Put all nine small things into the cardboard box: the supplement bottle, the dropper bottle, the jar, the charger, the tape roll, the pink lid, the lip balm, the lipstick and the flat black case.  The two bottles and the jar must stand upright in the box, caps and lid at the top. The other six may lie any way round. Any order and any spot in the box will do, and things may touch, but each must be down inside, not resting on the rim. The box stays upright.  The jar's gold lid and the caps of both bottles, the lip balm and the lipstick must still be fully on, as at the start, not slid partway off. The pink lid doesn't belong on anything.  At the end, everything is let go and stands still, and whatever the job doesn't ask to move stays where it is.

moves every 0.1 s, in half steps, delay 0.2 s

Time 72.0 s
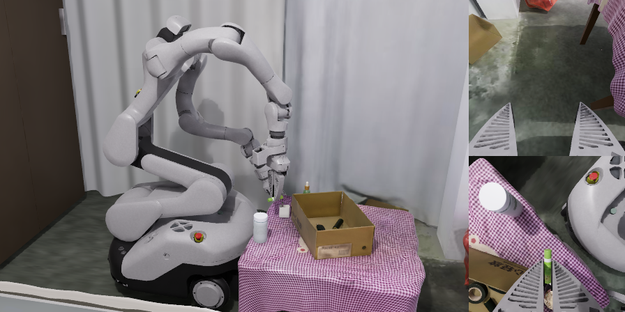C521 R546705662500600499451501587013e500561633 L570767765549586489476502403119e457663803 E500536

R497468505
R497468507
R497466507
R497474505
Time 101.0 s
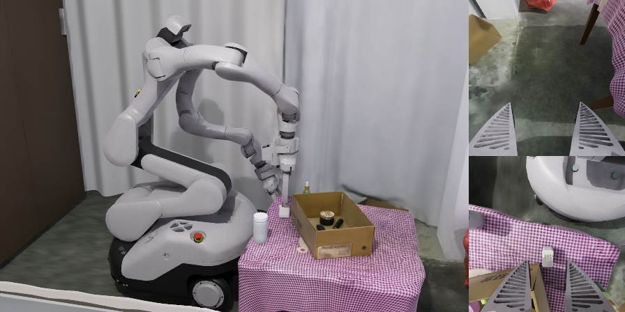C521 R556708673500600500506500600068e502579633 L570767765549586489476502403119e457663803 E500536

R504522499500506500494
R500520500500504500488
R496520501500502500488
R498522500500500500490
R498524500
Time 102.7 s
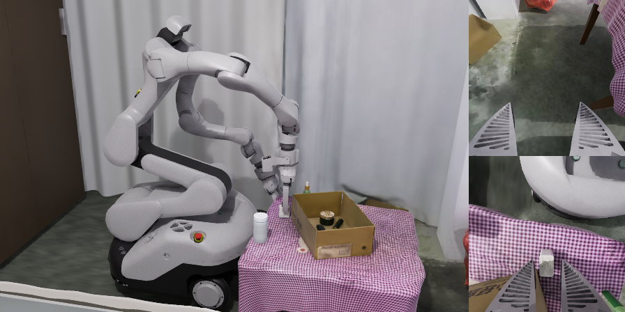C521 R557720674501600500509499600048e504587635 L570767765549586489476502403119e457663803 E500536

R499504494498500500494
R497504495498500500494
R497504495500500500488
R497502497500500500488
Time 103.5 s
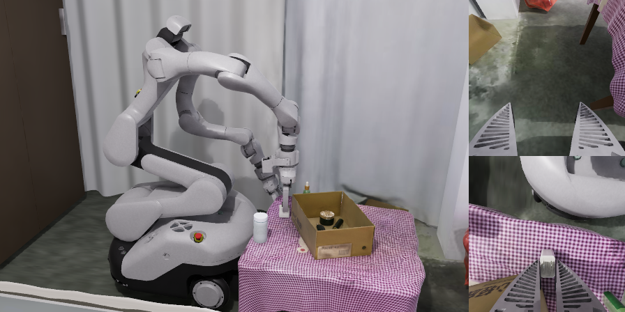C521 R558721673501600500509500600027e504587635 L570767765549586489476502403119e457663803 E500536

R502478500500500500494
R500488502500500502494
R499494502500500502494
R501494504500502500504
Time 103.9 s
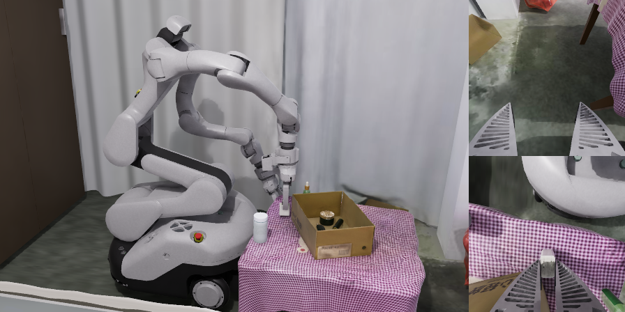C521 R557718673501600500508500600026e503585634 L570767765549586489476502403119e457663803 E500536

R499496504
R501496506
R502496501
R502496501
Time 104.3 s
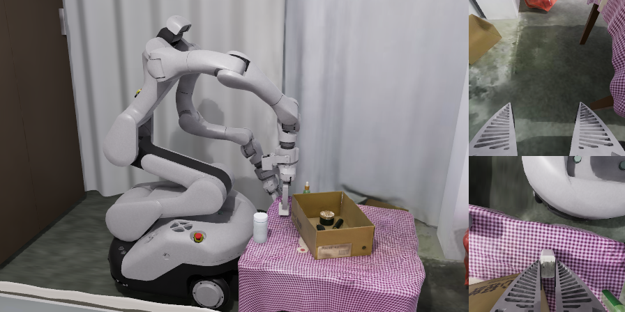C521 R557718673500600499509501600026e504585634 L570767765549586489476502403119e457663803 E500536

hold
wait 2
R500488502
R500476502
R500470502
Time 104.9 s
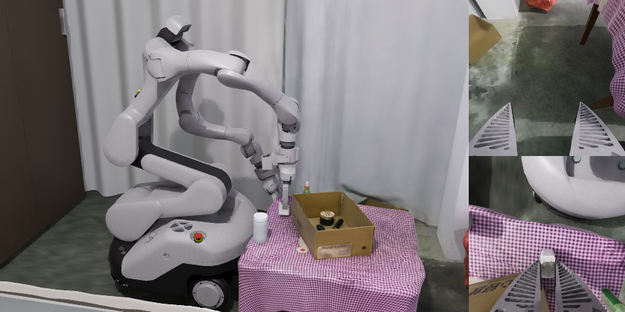C521 R557718673500600499509500600026e504585634 L570767765549586489476502403119e457663803 E500536

R499468502
R497468503502498501500
R496468501
R498468500
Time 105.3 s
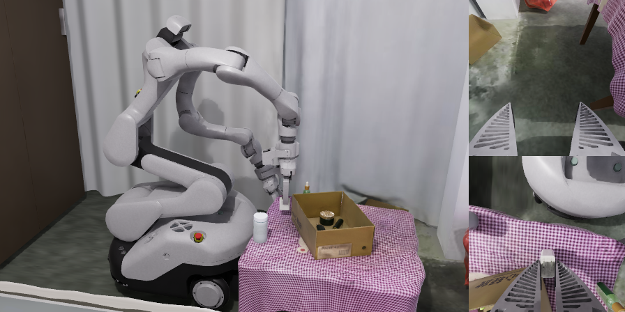C521 R557712673501600500510500600026e503581633 L570767765549586489476502403119e457663803 E500536

R497468503
R497480503
R497480503
R497476505
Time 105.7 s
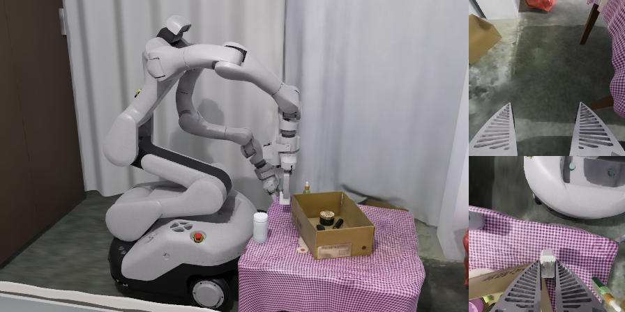C521 R558707673500600500509500600026e502578632 L570767765549586489476502403119e457663803 E500536

R499470506
R499470506
R497470507
R497470507
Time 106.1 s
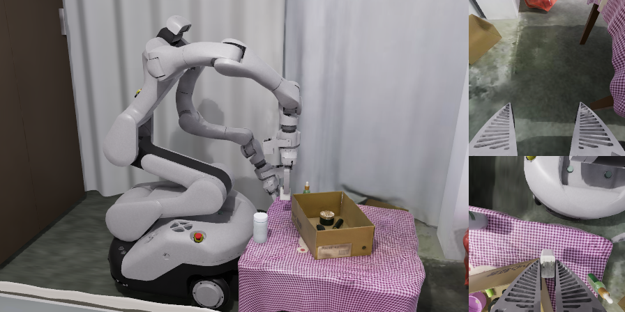C521 R558701674500600500509500600026e502575632 L570767765549586489476502403119e457663803 E500536

R497468507
R499470504
R506474499500496500500
R513478495
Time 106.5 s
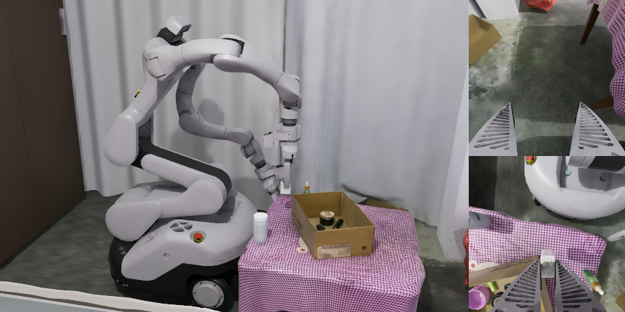C521 R558696675500600500509500600026e501572632 L570767765549586489476502403119e457663803 E500536

R519480492
R519480493
R519478495
R518480496500496500500
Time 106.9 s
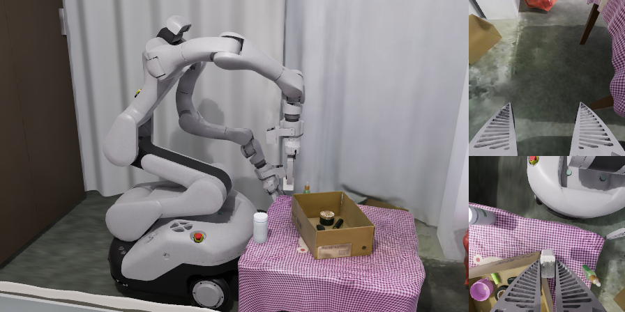C521 R560692674501600500508500600026e502570633 L570767765549586489476502403119e457663803 E500536

R514490489500494500500
R513496478500490498500
R512500473498490499500
R510502473498490500500
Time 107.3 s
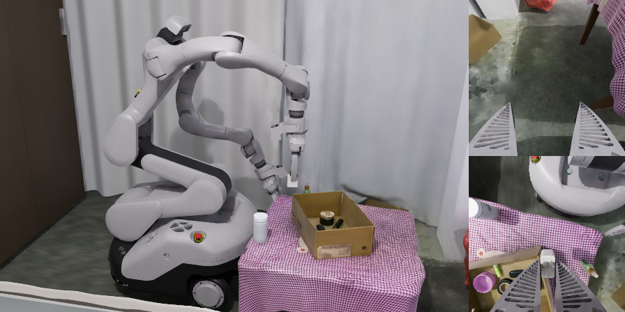C521 R565688672501600501506499600026e503570634 L570767765549586489476502403119e457663803 E500536

R512502473498490500500
R510502473500490500500
R510502473500490500500
R510502471498492500500
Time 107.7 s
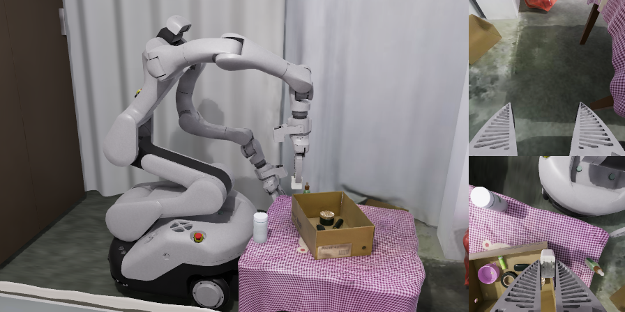C521 R568687667502600500500500600026e503572635 L570767765549586489476502403119e457663803 E500536

R508506471498492500500
R508508473498490499500
R508510471498490500500
R507508470498492500500
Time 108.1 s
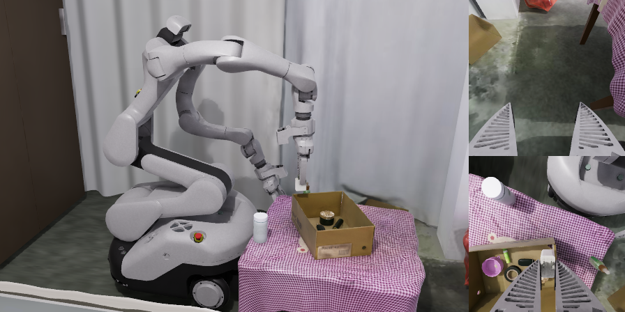C521 R571687662503600500494501600026e504574635 L570767765549586489476502403119e457663803 E500536

R505510470498492500500e503502503
R506508472500492500500
R509506467498490500500
R508506471498492500500
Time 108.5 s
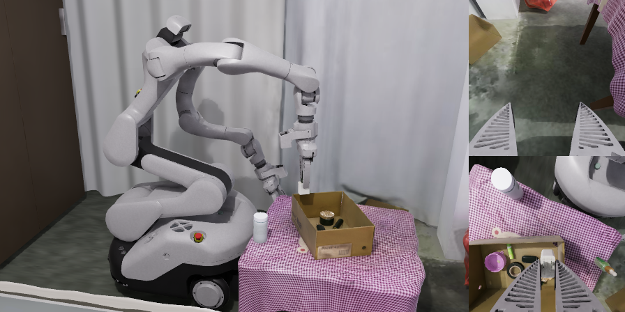C521 R573689657504600500488501599026e504576635 L570767765549586489476502403119e457663803 E500536

R502514473498492500500
R502518475498490500500e501496504
R502520473498492500500e503494505
R514512472495492497500
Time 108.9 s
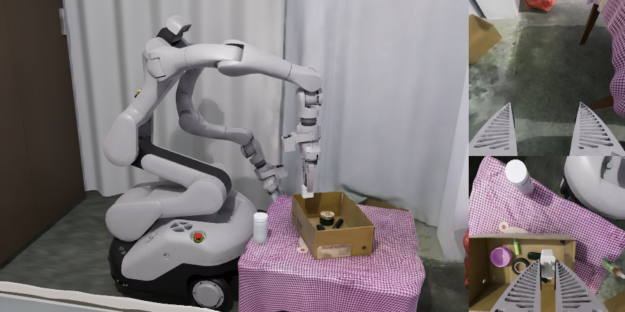C521 R575690651505600500482501598026e505577636 L570767765549586489476502403119e457663803 E500536

R514512472497490497500
R508518471498490499500
R505522468498492500500
R503520470498494500500
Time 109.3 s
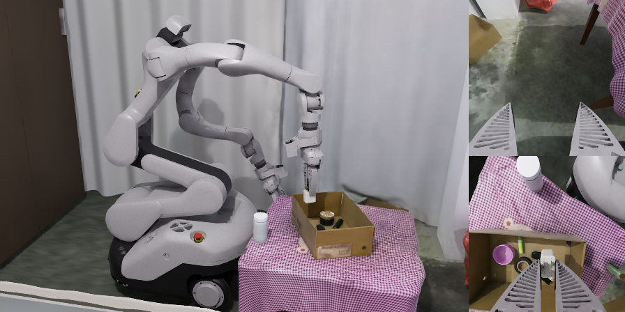C521 R577693647506600499476502597026e505577636 L570767765549586489476502403119e457663803 E500536

R502524475e503502503
R501528477e503504505
R507522486498498499500
R503526485
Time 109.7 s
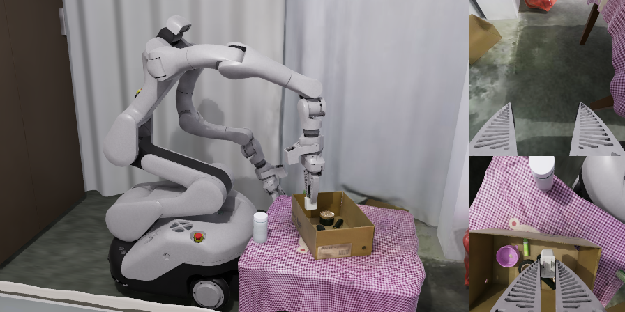C521 R578697642506600499473503596026e505579636 L570767765549586489476502403119e457663803 E500536

R499530478
R498530476
R499530478498496500500
R497528478
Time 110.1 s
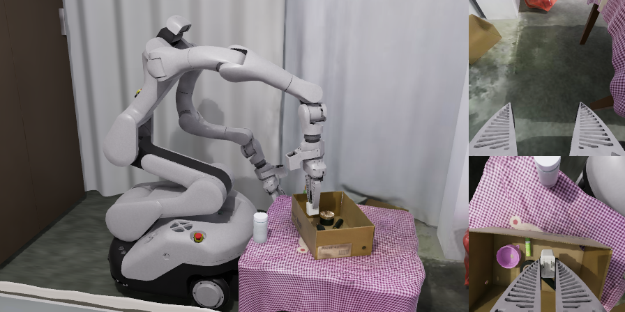C521 R579701639507600499472503596026e505581637 L570767765549586489476502403119e457663803 E500536

R498530482
R498532482
R496534482
R496532484
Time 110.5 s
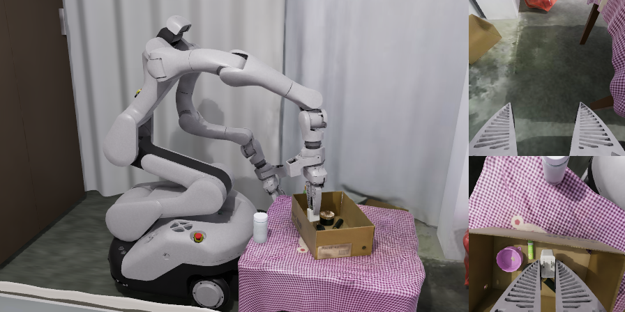C521 R580706637508600499471503596026e506585637 L570767765549586489476502403119e457663803 E500536

R497524486
R497524486
R496528484
R496532484
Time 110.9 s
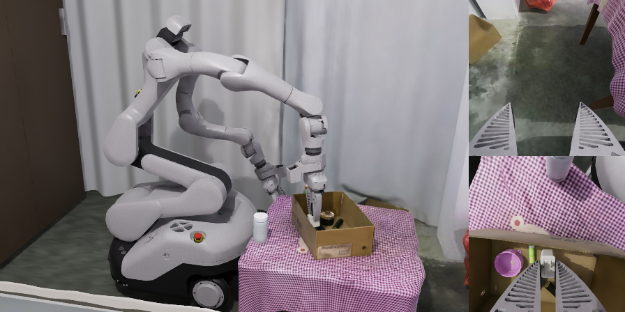C521 R580711635508600499471503596026e506589638 L570767765549586489476502403119e457663803 E500536

R496530484
R495526487
R494520491
R494518493
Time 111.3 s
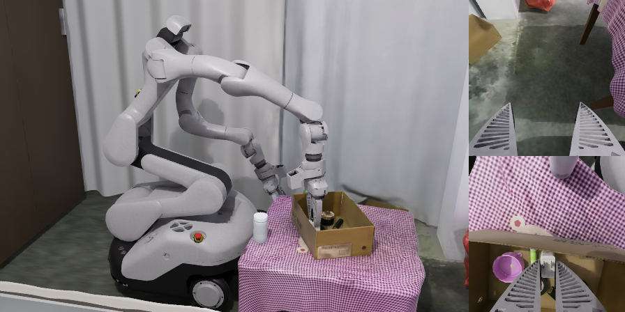C521 R580716633508600499471503596026e506593639 L570767765549586489476502403119e457663803 E500536

R496514493
R496512493
R496508493
R494506493
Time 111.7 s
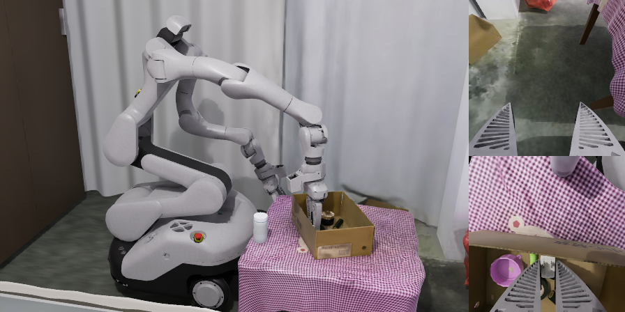C521 R580718633508600499471503596026e506595640 L570767765549586489476502403119e457663803 E500536

R497506495499500502515
R497506495499500502515
R492504494499498502511
R490504492
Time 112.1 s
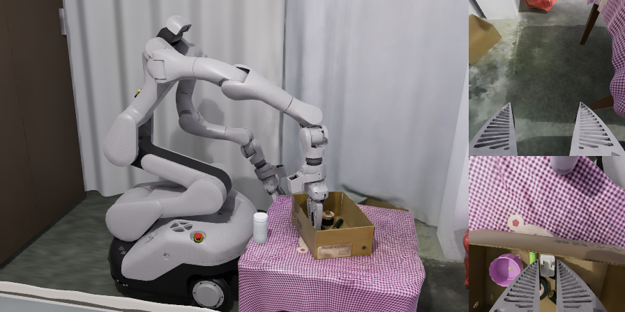C521 R581719633508600499472503596033e506596641 L570767765549586489476502403119e457663803 E500536

R493490496498500500512
R497476497498500500512
R500466502502500500507
R503464505
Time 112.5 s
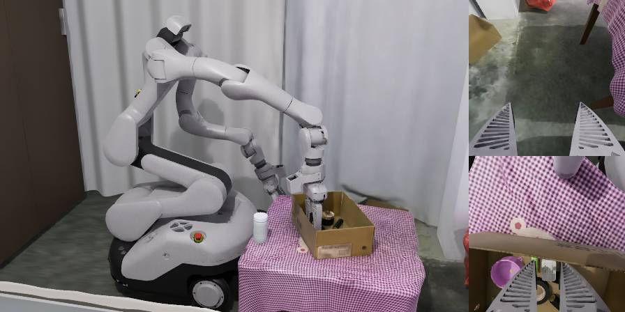C521 R580719631507600498471504595043e506596640 L570767765549586489476502403119e457663803 E500536

R503466503
R503472503
R503484503
R501492506
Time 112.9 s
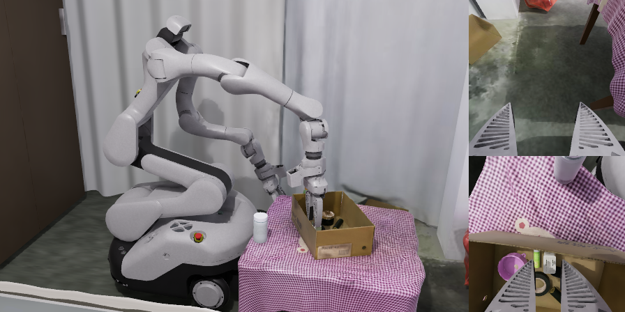C521 R580713631507600498470504595049e506591638 L570767765549586489476502403119e457663803 E500536

R501496506
R501498506
R501498506
R501498506
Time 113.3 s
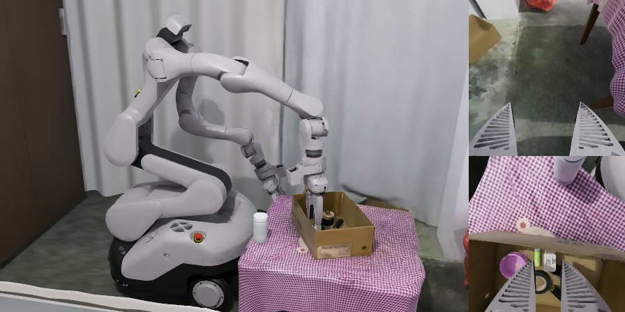C521 R580712631507600498470504595049e506589638 L570767765549586489476502403119e457663803 E500536

R501498504
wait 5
R514470517500496500500e510488514
R540402556500488502500e526460541
R560346578498482500500e538438567
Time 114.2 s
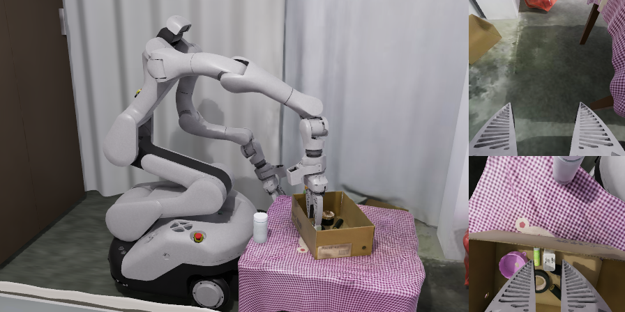C521 R580711632507600499470503595049e506588639 L570767765549586489475502403119e457663803 E500536

R553362566496486499500e528444559
R527430527496494499500e514472534
R510482500
R500500490
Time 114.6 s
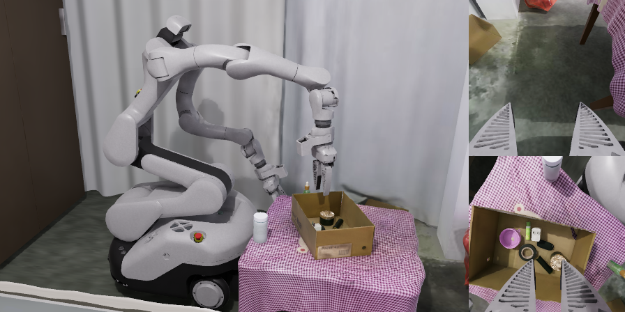C521 R588688646506600500463502593049e511580647 L570767765549586489475502403119e457663803 E500536

R500500492
R500500492
R500500492
R498502492
R499502496
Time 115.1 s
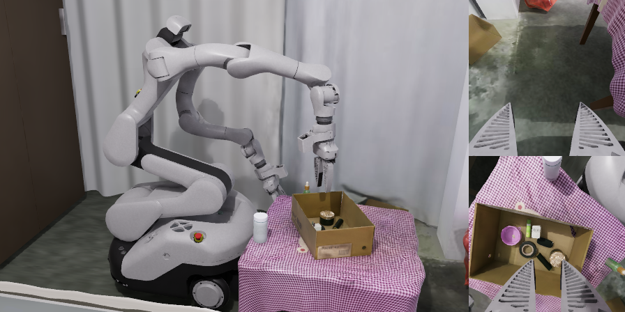C521 R589687646506600500462502593049e512579649 L570767765549586489475502403119e457663803 E500536

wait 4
R502508533498490500500e506504515
R505528616497468505500e519520555
R497552721500444508500e530540602
R477564785502432510500e529552629
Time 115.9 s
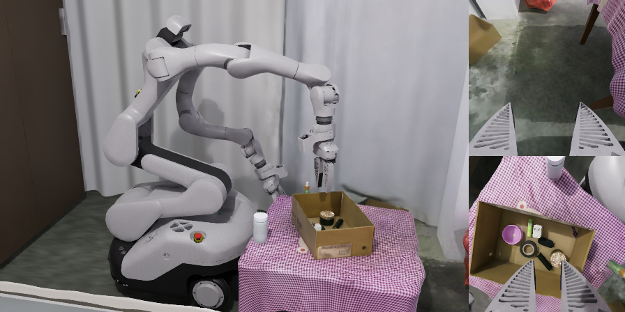C521 R589688650505600498457505590049e513581652 L570767765549586489475502403119e457663803 E500536

R454560774504436509500e515550624
R454542696504456507500e505536589
R472520589503482503500e499518541
R492504527
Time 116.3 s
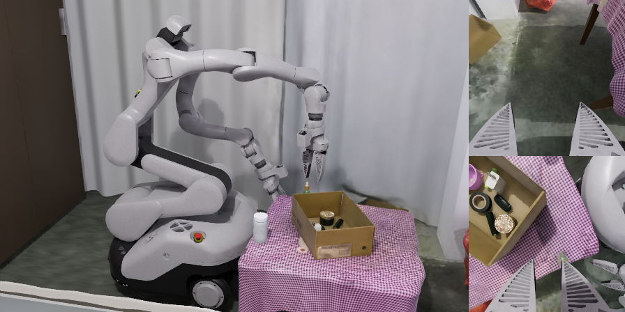C521 R585698698501600500424501565049e517588672 L570767765549586489475502403119e457663803 E500536

hold
hold
hold
hold
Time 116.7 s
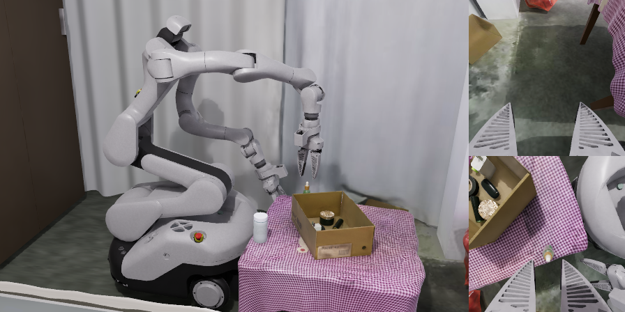C521 R583699705500600500421500562049e517590676 L570767765549586489476502403119e457663803 E500536

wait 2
R498512500
R498524500
R499520502
R503520503e498520517
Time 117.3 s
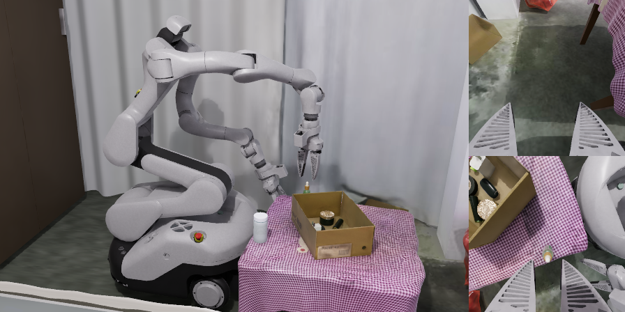C521 R583701705500600500421500562049e517591676 L570767765549586489476502403119e457663803 E500536

R505524503e496524519
R501530506e495526522
R500530508e495526522
R499530506e493526524
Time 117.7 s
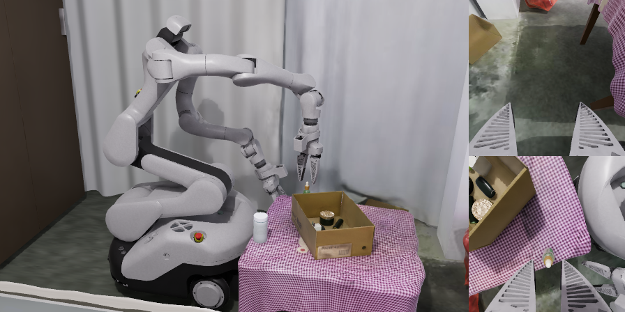C521 R583705705500600500421500562049e516595677 L570767765549586489476502403119e457663803 E500536

R500530508e493528524
R500530508e492530527
R500530508e490530529
R498532509e489530531
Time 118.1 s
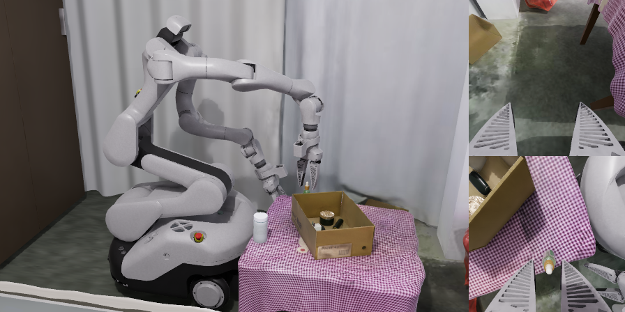C521 R583710704500600500421501562049e516600678 L570767765549586489476502403119e457663803 E500536

R498530511e487532534
R498524511e489526531
R495522505e490520529
R497514507e492514527
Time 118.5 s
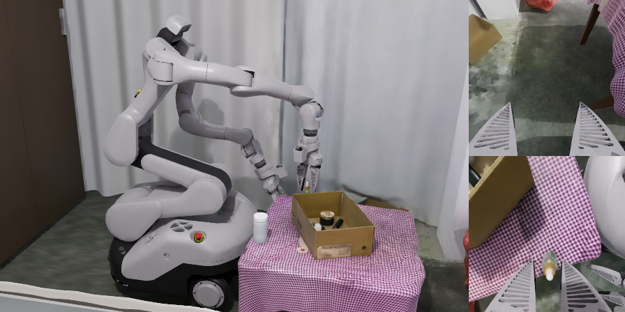C521 R584716705501600500421501561049e514606682 L570767765549586489476502403119e457663803 E500536

R498510509e493510524
R494506501e494504520
R496502501e496500519
R496502501499500502494e498498517
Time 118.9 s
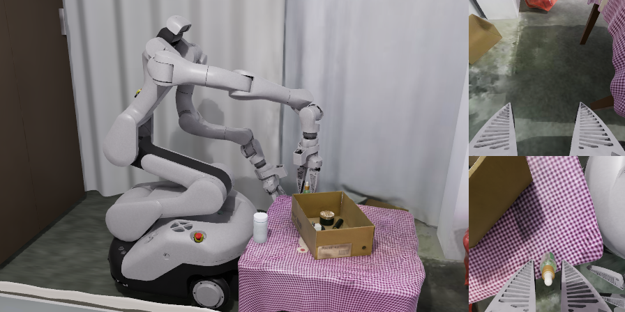C521 R583719705501600500421501561049e512610684 L570767765549586489476502403119e457663803 E500536

R496504501499500502494e498498519
R515486521503498497488
R505492513504500499488
R506492509504500499488
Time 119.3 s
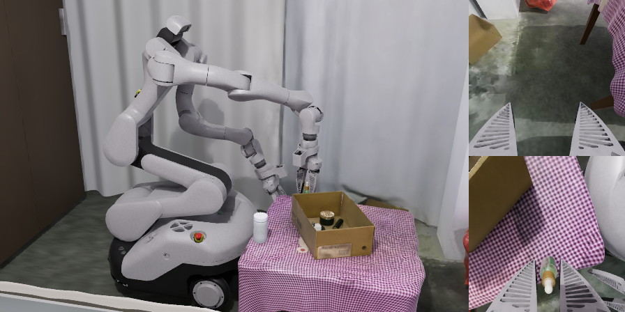C521 R582721704500600498421501562043e512611686 L570767765549586489476502403119e457663803 E500536

R506496501500500500488
R505486505502500500488e503490497
R502476510502500500494e511472479
R510458508501498498494
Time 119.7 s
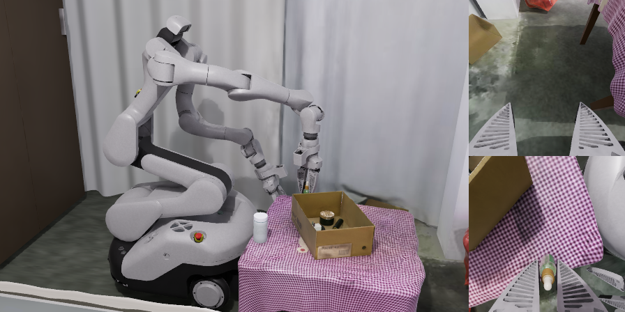C521 R582720704499600500421499562032e512610686 L570767765549586489476502403119e457663803 E500536

R505460497500500498494e511476475
R503466493500502500504e506486480
R495478479
R497472488
